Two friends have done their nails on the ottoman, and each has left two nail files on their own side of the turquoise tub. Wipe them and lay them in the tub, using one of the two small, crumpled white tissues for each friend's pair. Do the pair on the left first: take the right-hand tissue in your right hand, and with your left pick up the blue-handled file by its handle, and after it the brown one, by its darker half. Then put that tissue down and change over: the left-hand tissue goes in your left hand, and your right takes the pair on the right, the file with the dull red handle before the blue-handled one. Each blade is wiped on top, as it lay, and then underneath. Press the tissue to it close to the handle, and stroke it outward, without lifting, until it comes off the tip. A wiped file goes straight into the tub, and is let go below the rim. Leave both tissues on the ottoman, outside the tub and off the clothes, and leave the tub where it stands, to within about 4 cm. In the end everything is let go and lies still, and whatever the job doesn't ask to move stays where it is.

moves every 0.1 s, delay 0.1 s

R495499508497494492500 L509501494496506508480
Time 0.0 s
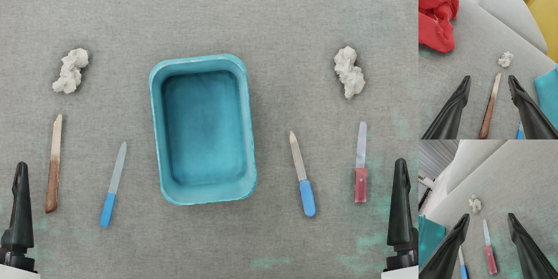C589 R549659247497524597578561488041e549628171 L452661247506527596583445510041e447627169

R490499516493487484500 L518503488492512515480
R484496526490480475500 L529505480486518523489
R480496532488475469500 L536506475483523530500
R478495535488473467500 L538509474483525531500
R479497535488473466500 L537513476483524530500
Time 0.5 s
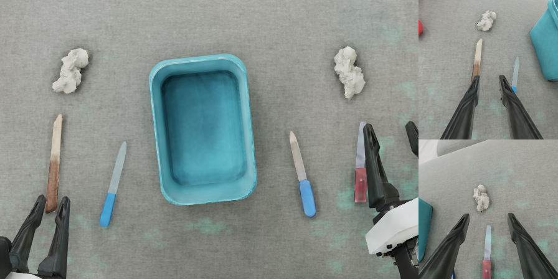C589 R541659260479550584597519513041e553627182 L467664236519555581598487486023e445626166

R486506527492482477500 L524518490490515519500
R491514519496490488500 L512521502497506507500
R495511509498495495500 L505513503
R497502504 L502503501
hold
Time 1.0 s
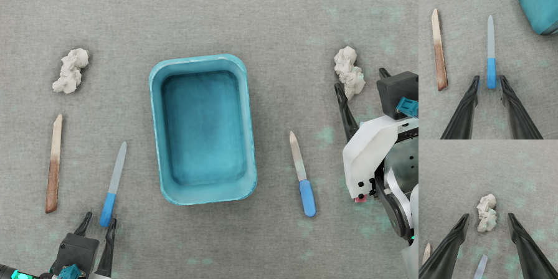C589 R537663268477563575595498531041e553624196 L474671234519566573596502473023e445627169

hold
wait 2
R499505501 L501505501
R498511502 L502510501
R498513502 L502509501
R498512502 L502505501
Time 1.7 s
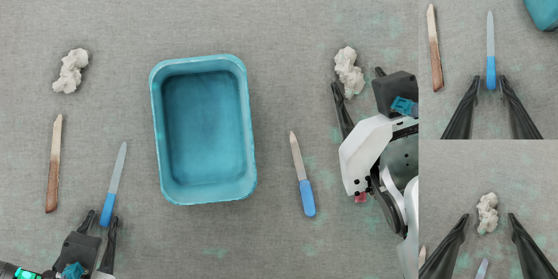C589 R536666269477562575595498531041e552623197 L474673235519566573596503473023e446627170

R499509502 L501503501
R499506502 L501502501
R499503501500500500466 L501502500
R499501500500500500466 L501501500
R500500500500500500480 L501501500
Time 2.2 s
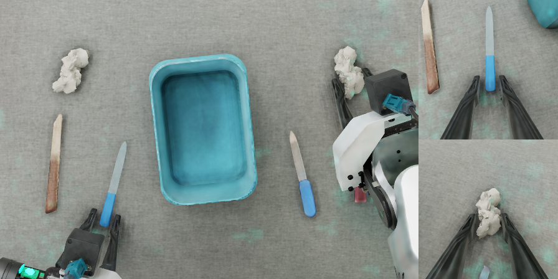C589 R536669270477562575595498531017e550623200 L474675235519566573596503473023e447627171

R500500500500500500492 L501501501
R500500500500500500492 L500502501
R500500500500500500492
hold
hold
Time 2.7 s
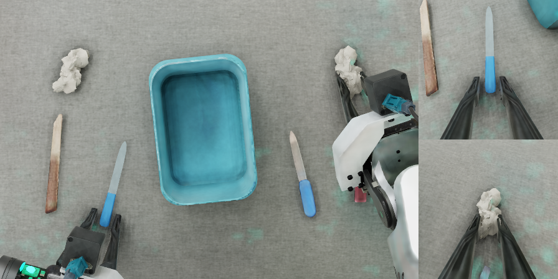C589 R536669270477562575595498531017e550623200 L475675235519565573596503473023e447627172

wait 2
L500502499
L500502499
L500502498
L500502498
L500502498
L500502498
L500502498
L500502498
L500502498
L500502498
L500502498
L500502498
L500502498
L500502498
L500502498
R499489496 L500502498499500501485
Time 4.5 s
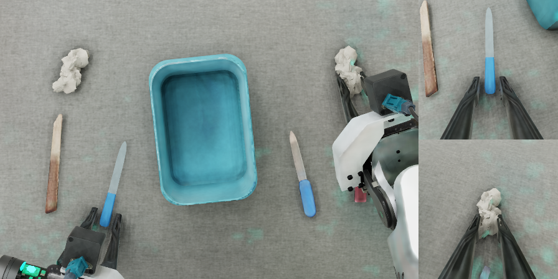C589 R536669270477562575595498531017e551623198 L475675236519565574596503473023e448627172

R498479491501498500490 L500501498499500501485
R493473474505491498490 L500501498499500500492
R485469461508484496490
R481470456508482495490 L499488496500501500500
R480470457509481495490 L499475493
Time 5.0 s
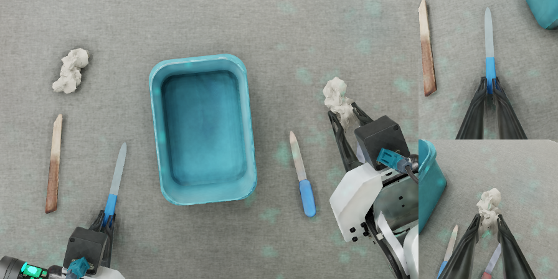C589 R529654257465556575587490548017e559625186 L475674234519566573596502473007e446627171

R476473461508482496490 L504454497501508500500
R473475464507483496490 L508440500501514499500
R470477469507484496490 L516436503503524498500
R469479473507485497490 L521439505503532498500
R468480475507485497490 L520454507504532498500
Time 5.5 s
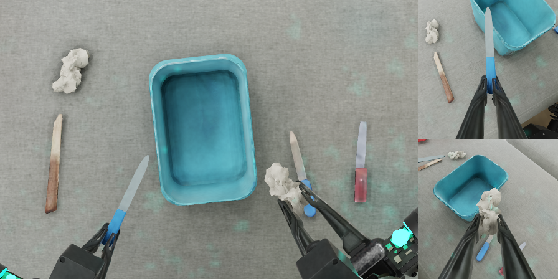C589 R514641240446548569567476570017e564624177 L482646234545565562581499442007e437623172

R468481476507485497490 L518470507504529498500
R472483481506488498490 L510486504502516499500
R477485484505491498490 L502495502501504500500
R488492491503495499490
R497497498
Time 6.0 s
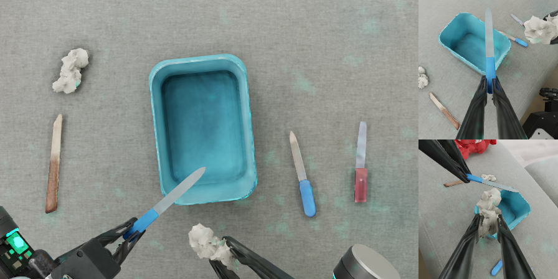C589 R502633231436545562552466578017e562625178 L486639235561562550564499423007e433622180

hold
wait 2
R493502508
R486503516
R483503517500500499490
R483505516
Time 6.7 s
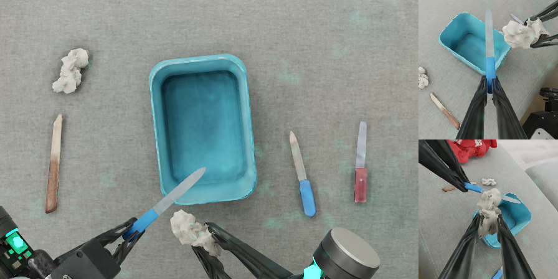C589 R498634235436545562552466578017e558626181 L486639235561562550564500423007e433622180

R490505510
R497504503
R500504500
R500505500
R501504500
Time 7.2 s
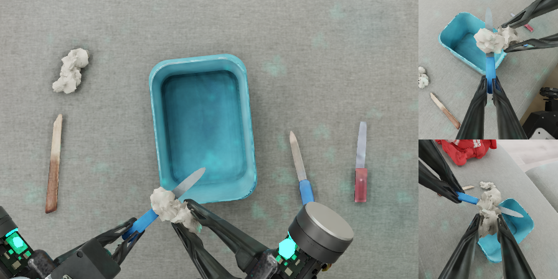C589 R495636239436545562551465578017e554627184 L486639235560562550564500423007e433622180

R502503501
R507503504
R511503508
R512504510
R511504510
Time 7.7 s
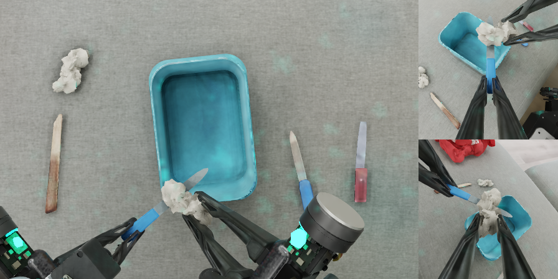C589 R497637241436545562551466579017e556626185 L486639235560562550564500423007e433622180

R511505509
R511505509
R511505509
R511505509
R511505509
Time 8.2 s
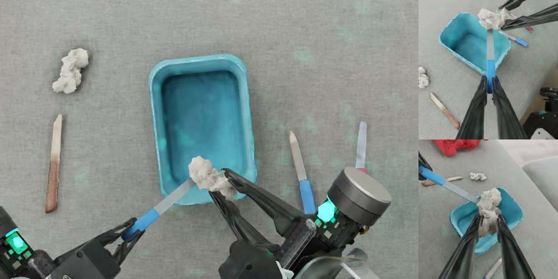C589 R503639245436545562551466579017e559625186 L486639235560562550564500423007e433622180

R510505509
R509509508493501508490
R508512508487501515490
R498515498488501513490
R486515488491500511490
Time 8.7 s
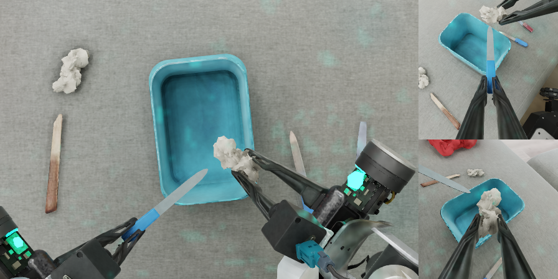C589 R507644249431544557555481581017e559624187 L486639235561562550564500423007e433622180

R476507479490500511490
R472497476490500511490
R474494477492500510490
R478495480492500508490
R488498489495500505490
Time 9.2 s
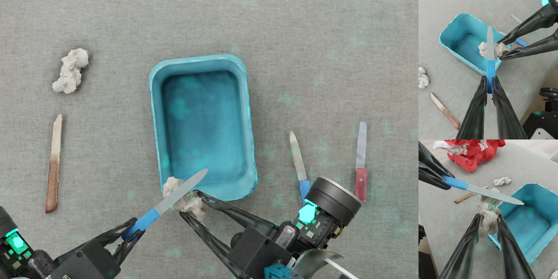C589 R494645238422538550556507582017e554627183 L486639235561562550564500423007e433622180

R496500497
R500500499
hold
hold
hold
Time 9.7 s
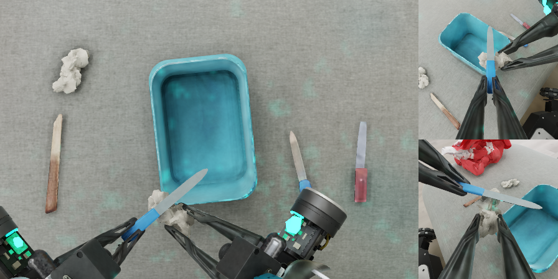C589 R493644237421537550556508582017e552628181 L486639235561562550564500423007e433622180

hold
R500498500500501500490
R501495501499502501490
R500494501
R500495500
R500496501
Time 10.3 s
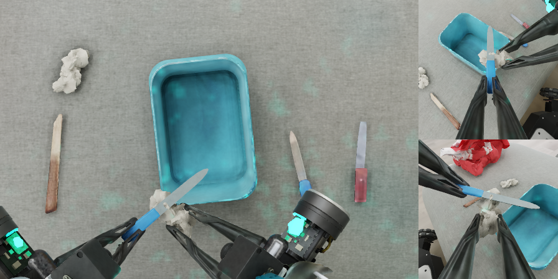C589 R493643237422538551558510581017e553628181 L486639235561562550564500423007e433622180

R501497502
R505497505
R509496509
R511495510
R511495510
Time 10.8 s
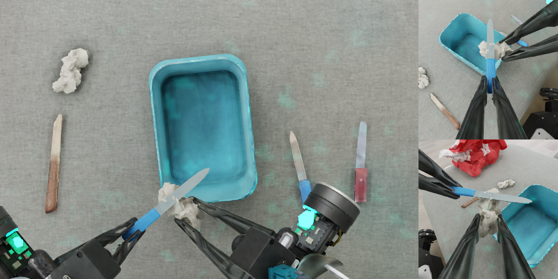C589 R496642239422537551558511581017e554627182 L486639235561562550564500423007e433622180

R510494510
R510494510
R510493509
R510493509
R510493509
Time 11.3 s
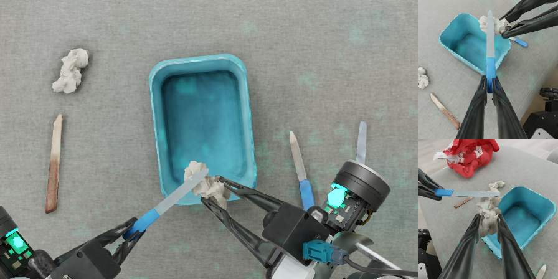C589 R501640244422537551558511581017e557626184 L486639235561562550564500423008e433622180

R510494510
R518496500
R527497491
R530501477
R530502468
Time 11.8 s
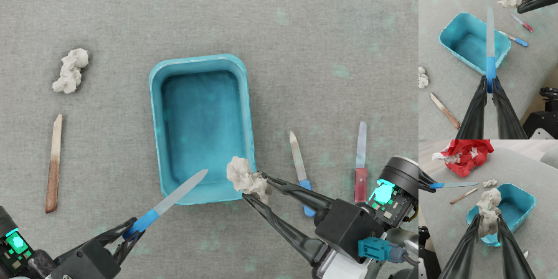C589 R511638243422536551558510581017e563623182 L486639235560562550564500423008e433622180

R525502469
R520502475
R511501487
R503501496
hold
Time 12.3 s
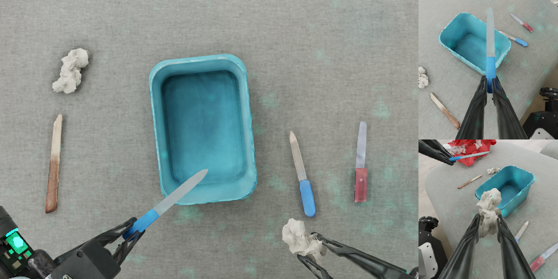C589 R521638232422537551558510581017e572618170 L486639235560562550564500423008e434622181

hold
L507501508495491502500
L514503515490482504500
L522502521487477505500
L525503524484473506500
L527505525484472505500
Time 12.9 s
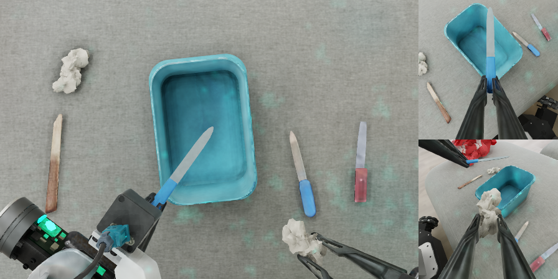C589 R520638232422537551558510581017e572618170 L493641243536577553586494450007e447625188

L527508525485473505500
L518519516490484504500
L510527508496494501500
L503533504498497500500
L501533502
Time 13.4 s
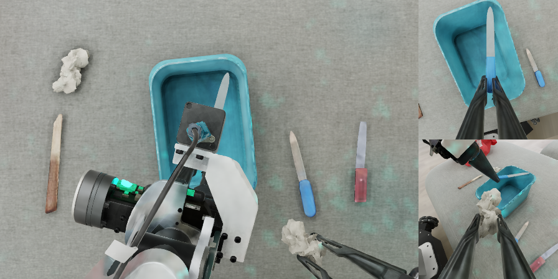C589 R520638232422537551558510581017e572618170 L500651251517586548597494475007e463623196

L500532501e502499501
L501530500e502498504
L499521501
L500513500
L501506500500500500515
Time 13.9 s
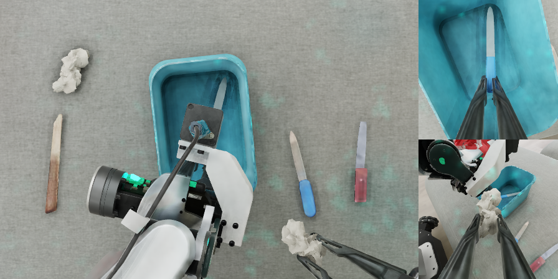C589 R520638232422537551558510581017e572618170 L500665251517586548597494476008e464623196

L501501500500500500515
L501499501500500500509
hold
hold
hold
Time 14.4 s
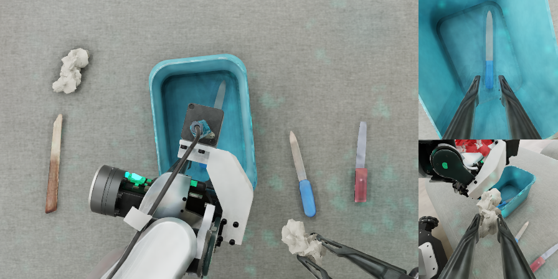C589 R520638232422537551558510581017e572618170 L500666251517586548597494476021e464623197

L500487498
L498475497
L493466495
L489461493502500500500
L470476489508498500500
L452493485512496501500
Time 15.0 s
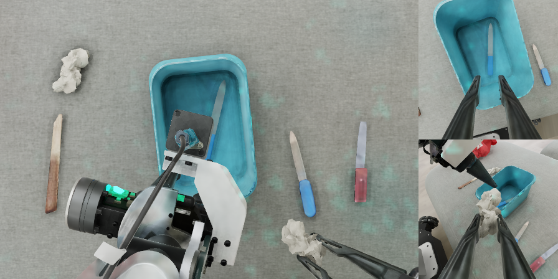C589 R520638232422537551558510581017e572618170 L495650248517583552597494477021e456624192

L444505482511495502500
L444507482512495501500e469502453
L450517484510496501500e479499454
L455527484508496501500
L464534488507497501500
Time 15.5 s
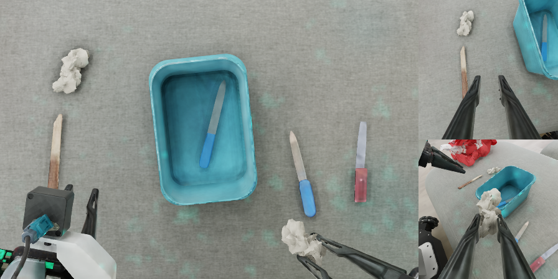C589 R520638232422537551558510581017e572618170 L470654242512572569599499483021e442626176

L471538492505497501500
L485533499502498501500
L495528504
L500514505
L501503502
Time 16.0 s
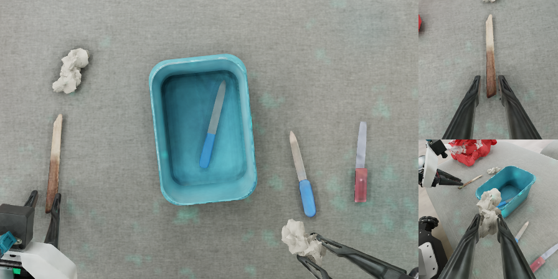C589 R520638232422537551558510581017e572618170 L460670240509567573599501487021e441626172

hold
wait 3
L501504500501500499500
L501509500
L500509500
L500505501
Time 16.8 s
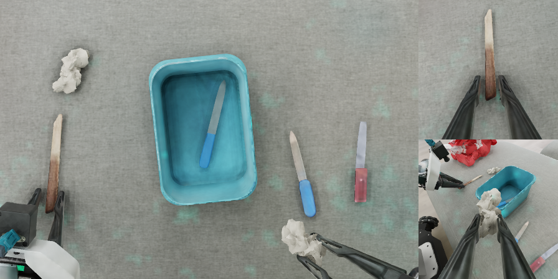C589 R520638232422537551558510581017e572618170 L461673241509567574599501487021e442626173

L500503501
L501503500
L501502500
L500502501
hold
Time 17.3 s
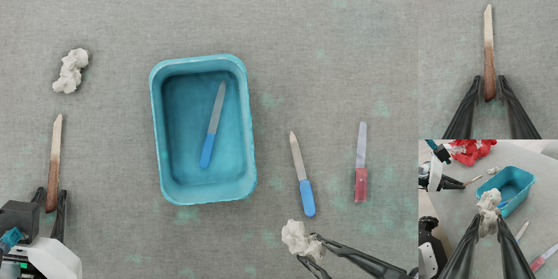C589 R520638232422537551558510581017e572618170 L461674241509567574599500487021e443626174

L500501500
L500501500
L500502500
hold
hold
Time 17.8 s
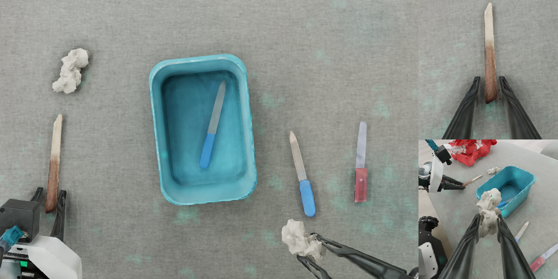C589 R520638232422537551558510581017e572618170 L461675241509567574599501487021e443626174

hold
hold
hold
L500502499
hold
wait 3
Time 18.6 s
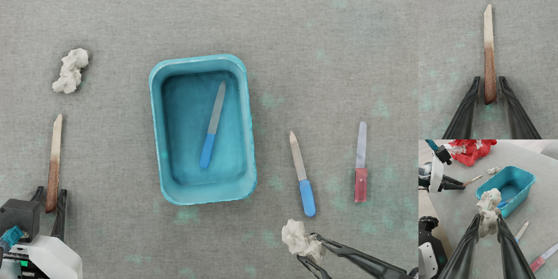C589 R520638232422537551558510581017e572618170 L461675241510566574599500487021e443626174

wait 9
L500501499499501500487
L500501499499501500487
L499500499500500501493
hold
L499489496
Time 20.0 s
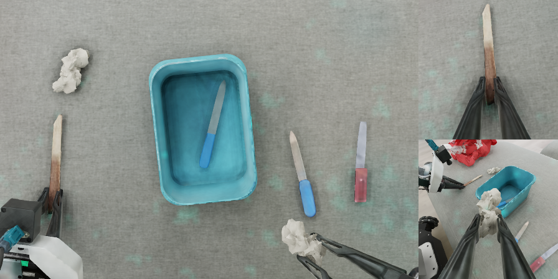C589 R520638232422537551558510581017e572618170 L461675241510566574599500486010e443626174

L499479493500501500500
L506463494501507500500
Re505496503 L514452496501513500500
R489497500506500494490e499501505 L521448496502518500500
R478494501511499487490 L524449496502522500500
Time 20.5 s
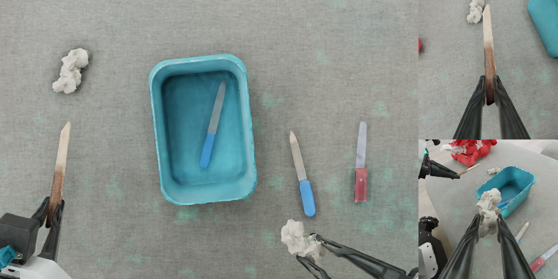C589 R520638232423538551558507581017e572618171 L466658239521566572596500473010e437624171

R469490502514499485490 L534456495503530499500
R466489503516499484490 L542463494504536498500
R469490502514499486490 L537475495503531499500
R472491501512499488490 L528484497503524500500
R484495500507499493490 L514492499502512500500
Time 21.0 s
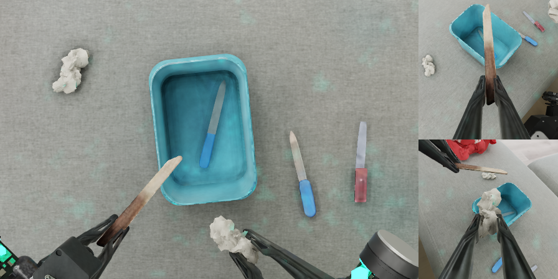C589 R505634233434545560553471579017e564624176 L484640235557562554569499427010e431621178

R495497500 L503497501
hold
hold
hold
R493500506
R486499513
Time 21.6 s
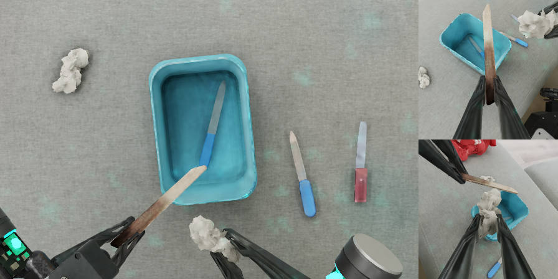C589 R502633234436545562552466579017e560625179 L486638235560562550564500423010e431621181

R483500515
R483502514
R490504508
R497504503
R500505500
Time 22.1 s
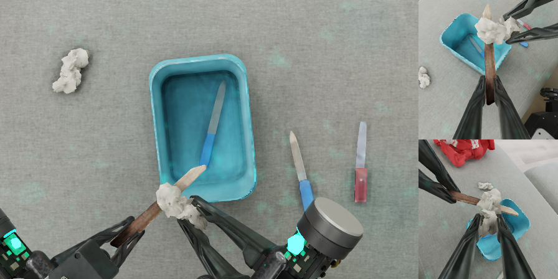C589 R496634240436545562552466579017e554627184 L486638235560562551564500423010e431621181

R500505500
R501504500
R502503501
R506503504
R510503507
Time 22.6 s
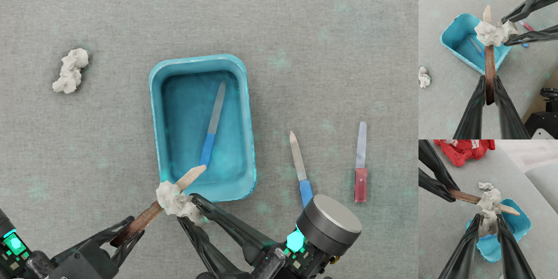C589 R497635240435545562551466579017e555627185 L486638235560562551564500423010e431621181

R511503509
R510503509
R510503509
R510504508
R510504508
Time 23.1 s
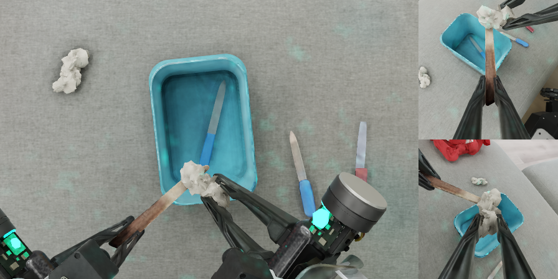C589 R501636244435545562552466579017e557626186 L486638235560562551564500423010e431621181

R510504509
R510504509
R510504508
R510508508495501506490
R509513509489501513490
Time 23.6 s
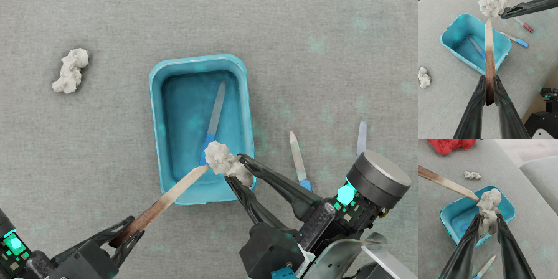C589 R506639249434544560553470580017e559625187 L486638235560562551564500423010e431621181

R498516499490500512490
R486515488493500508490
R478508479492500508490
R475500477492500509490
R477497479493500508490
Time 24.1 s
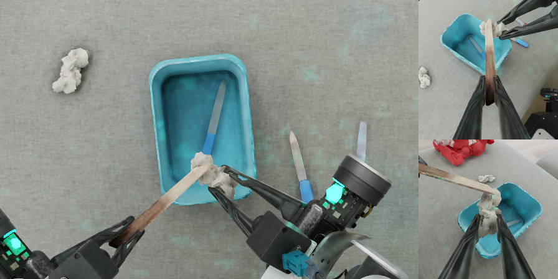C589 R501644244427540555556491582017e556626185 L486638235560562551564500423010e431621181

R481498483494500506490
R489499490496500504490
R497500496
R500501500
hold
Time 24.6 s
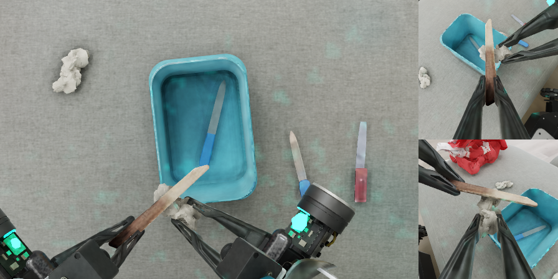C589 R495643239424538552556501583017e553627182 L486638235560562551564500423010e431621181

hold
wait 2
R500497500
R500494501
R500494501
R500495501
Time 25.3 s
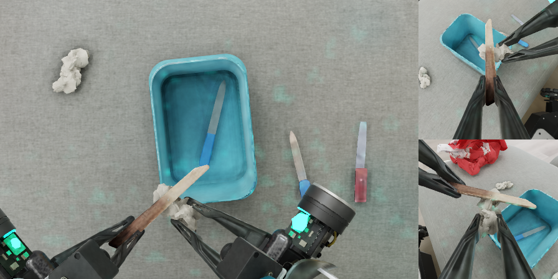C589 R495642239424539552556501583017e553627182 L486638235560562551564500423010e431621181

R501496501
R502498502
R506498505
R508497507
R510496509
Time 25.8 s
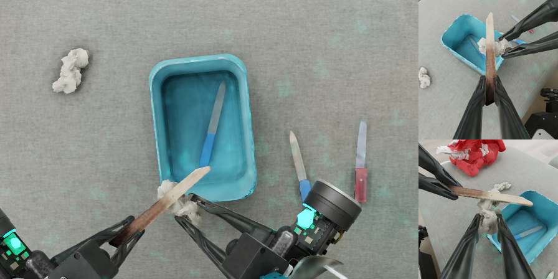C589 R496641240424538552557501582017e554627183 L486638235560561551564500423010e431621181

R510496509
R510496508
R509496508
R509495508
R510495508
